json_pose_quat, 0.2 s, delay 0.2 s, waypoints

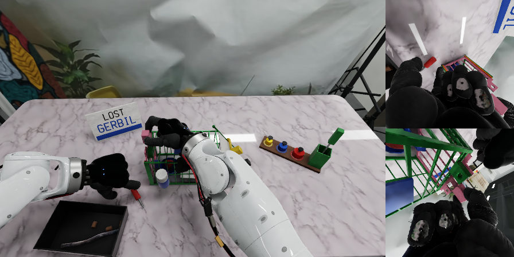R 533 126 186, -4 97 -25, -100 -4 -3, 20, tips 2 -132 194, -4 -168 192, 4 -124 128, 12 -119 122, 28 -129 114. L 438 203 60, 1 1 -100, 62 -79 0, 41, tips -33 130 188, -32 180 187, -11 135 117, 3 131 110, 8 131 91. Camera 160 -9 615, 69 1 -73, 2 -100 1
{"right": {"position": [0.533, 0.126, 0.186], "rotation": [0.430, -0.577, 0.542, 0.435], "gripper": 0.020, "thumb": [0.002, -0.132, 0.194], "index": [-0.004, -0.168, 0.192], "middle": [0.004, -0.124, 0.128], "ring": [0.012, -0.119, 0.122], "little": [0.028, -0.129, 0.114]}, "left": {"position": [0.438, 0.203, 0.060], "rotation": [0.003, -0.945, -0.327, -0.006], "gripper": 0.041, "thumb": [-0.033, 0.130, 0.188], "index": [-0.032, 0.180, 0.187], "middle": [-0.011, 0.135, 0.117], "ring": [0.003, 0.131, 0.110], "little": [0.008, 0.131, 0.091]}}

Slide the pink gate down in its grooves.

{"right": {"position": [0.534, 0.122, 0.192], "gripper": 0.040, "thumb": [-0.006, -0.125, 0.198], "index": [-0.009, -0.175, 0.195]}, "left": {"position": [0.441, 0.181, 0.050], "rotation": [0.004, -0.944, -0.329, -0.005], "gripper": 0.040, "thumb": [-0.034, 0.129, 0.188], "index": [-0.033, 0.181, 0.187]}}
